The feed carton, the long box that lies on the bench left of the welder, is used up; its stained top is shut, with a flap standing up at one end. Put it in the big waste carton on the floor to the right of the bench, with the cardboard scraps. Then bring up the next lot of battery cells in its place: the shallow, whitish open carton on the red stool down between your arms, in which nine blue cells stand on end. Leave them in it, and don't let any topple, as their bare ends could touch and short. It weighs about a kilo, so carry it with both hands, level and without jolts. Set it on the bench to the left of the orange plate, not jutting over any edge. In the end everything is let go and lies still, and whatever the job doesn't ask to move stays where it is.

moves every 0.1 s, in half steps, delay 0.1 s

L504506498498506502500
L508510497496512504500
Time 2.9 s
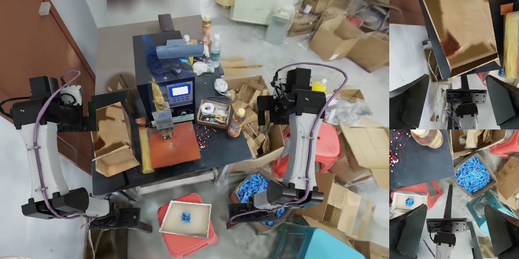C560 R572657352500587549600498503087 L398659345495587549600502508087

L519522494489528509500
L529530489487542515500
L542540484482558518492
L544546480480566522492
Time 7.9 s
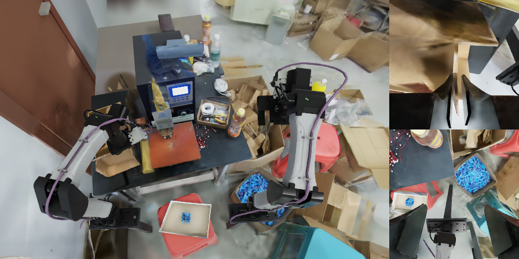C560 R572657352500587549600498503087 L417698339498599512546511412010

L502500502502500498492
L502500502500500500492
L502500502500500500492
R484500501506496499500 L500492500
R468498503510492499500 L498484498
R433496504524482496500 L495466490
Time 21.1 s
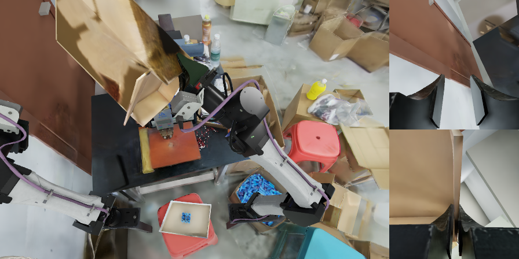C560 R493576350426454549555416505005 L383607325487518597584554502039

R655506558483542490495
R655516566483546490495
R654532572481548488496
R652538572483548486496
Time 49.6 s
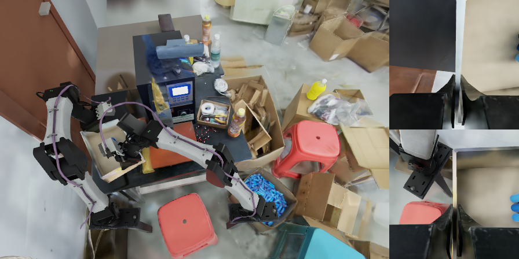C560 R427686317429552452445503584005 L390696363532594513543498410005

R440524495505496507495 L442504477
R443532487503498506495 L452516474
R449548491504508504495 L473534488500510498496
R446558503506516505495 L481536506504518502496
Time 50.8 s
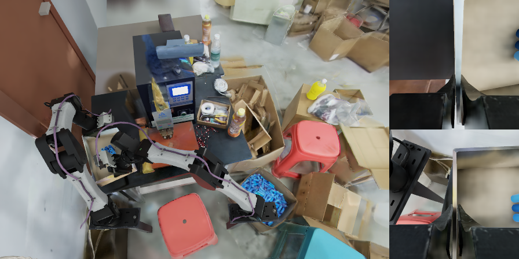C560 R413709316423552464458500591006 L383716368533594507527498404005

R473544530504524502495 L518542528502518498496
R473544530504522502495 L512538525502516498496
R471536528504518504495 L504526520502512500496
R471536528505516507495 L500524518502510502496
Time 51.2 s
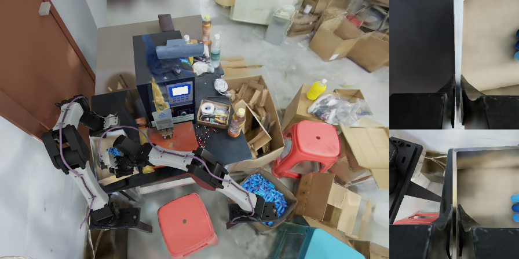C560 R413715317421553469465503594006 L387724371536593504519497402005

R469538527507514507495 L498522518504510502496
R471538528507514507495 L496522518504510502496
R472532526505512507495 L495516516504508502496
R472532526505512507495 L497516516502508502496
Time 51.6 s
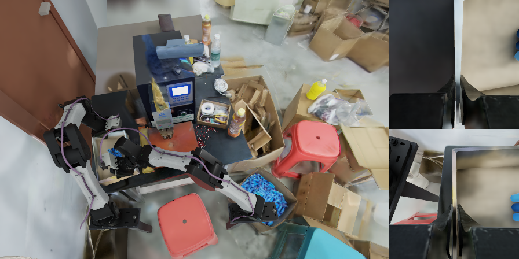C560 R412718318421553471467503594006 L388727372536593504518497402005

R474532524505510507495 L495516514504508502496
R474534524505510507495 L495518514502508502496
R474534524507510507495 L495520514502508502496
R474532524507510507495 L495518514502508502496
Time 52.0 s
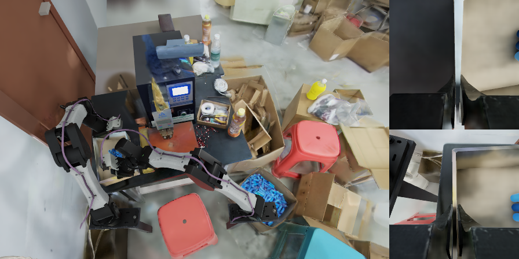C560 R412720318420553471468503595006 L388729372536593503517497402005

R474530524507510507495 L495516514504508502496
R476530524507510507495 L495514514504506502496
R476530524507510507495 L495514514504506502496
R476530524507510507495 L495514512502506502496
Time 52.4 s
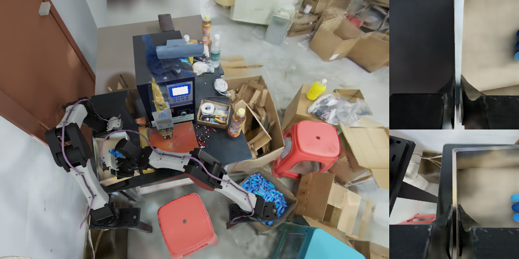C560 R412721318420553471468503595006 L388729372536593503517497401005

R478528524508510505495 L495514512502506500496
R478528524508508505495 L495514512502506500496
R480526524508508505495 L495512512
R482522522506506503495 L497512512
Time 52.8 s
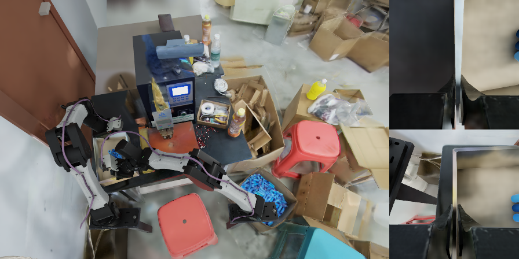C560 R411722317419552472469502595006 L387730372535594503515497401005

R488514519506506503495 L499510510
R488514519506504503495 L499510508
R490514519506504503495 L499510506
R490514519506504503495 L499510506
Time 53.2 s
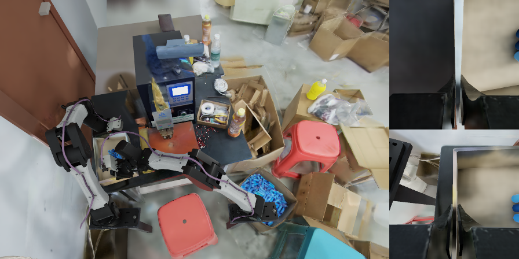C560 R410722318419552472469502595006 L387730373535594503514498401005

R493512511506504503514 L500504502500500498514
R494512503506504503512 L500498498500500498513
R496508504506502503524 L500496498500500498525
R494496501510498505514 L503494490496496498515
R497472508511496509519 L503484488494494497530
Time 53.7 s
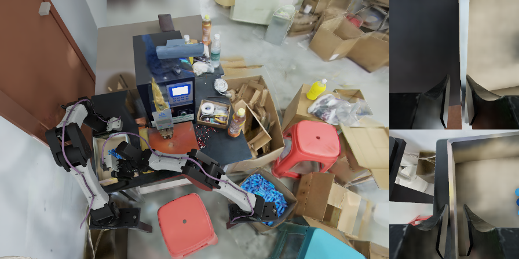C560 R411726318420554475474506596026 L386730375534594506511502401026

R503462510511494509511 L505474484492494497521
R517438514511494511507 L503454486490494497513
R529412517513494511500 L502436482490494495500
R539378516513492513500 L501422472486492495500
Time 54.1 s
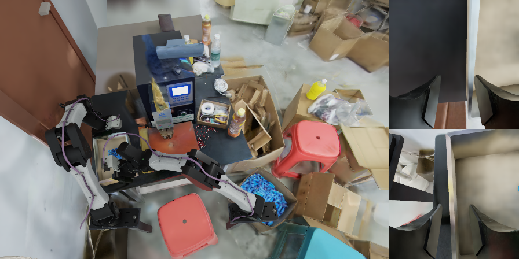C560 R412727318420555475475507597041 L385727378533594509511506401052

R545354514513492513500 L501418462483492492500
R546344506513492515500 L497414462482492494500
R547346490515488515500 L498416460482494494500
R542372480513486513500 L502438450479494492500
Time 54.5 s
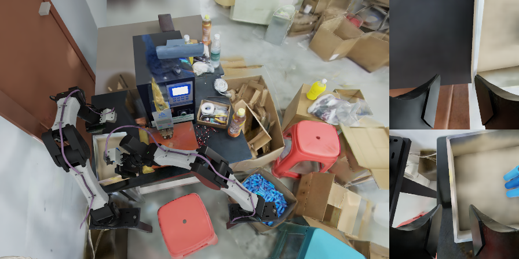C560 R419714321420555478478507597041 L382714380531594512511509401052

R536398477513486513500 L507462440473494490500
R526426482513486511500 L513486441473494490500
R517442485513486511500 L517498445473494490500
R509444489513486513500 L519500449477494490500
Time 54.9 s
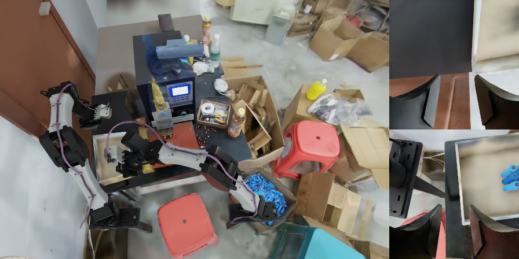C560 R423706319420555478478507597041 L380708379532594512511509401052

R505442490513486515500 L518500455477494492500
R505438490515486515500 L518498457479494492500
R503436490515486515500 L516498459479492492500
R503440492513488515500 L515498463483494492500
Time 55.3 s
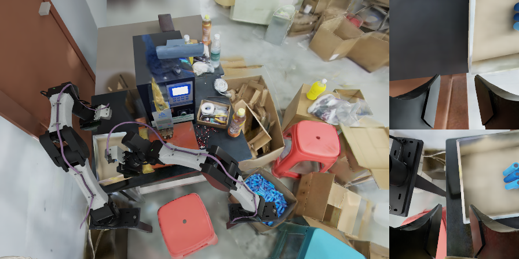C560 R424706319420556477477507597041 L381708378533594509511506401052

R501454494511490513500 L513496469484494495500
R500476498507492507500 L510498477488494495500
R498500500504496502500 L507498485492496497500
R498510500 L503498492
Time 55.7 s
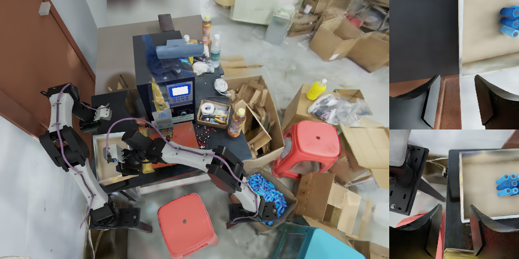C560 R424698318418551476472500596041 L382708374535594504513500401052

R498510500
R498510502
R498508502
R498508502
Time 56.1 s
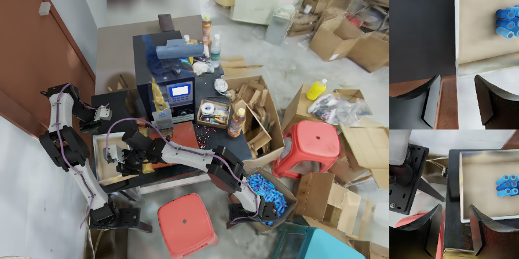C560 R424698318418551476472500596041 L382708373535594503514498401052

R498508502
R498508502
R498508502
R498506502
R498506502
R498506502
R498506502
R498506502
R498506502
R498506502
R498506502
R498506502
R498504500
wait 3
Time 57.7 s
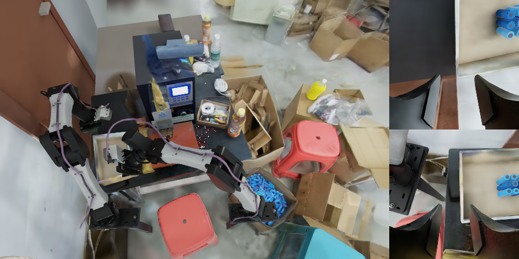C560 R424699318418552476472500596041 L382708373535594503514498401052

hold
hold
hold
hold
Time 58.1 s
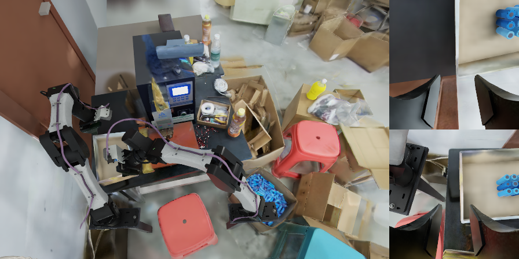C560 R424699318418552476472500596041 L382708373535594503514498401052

done
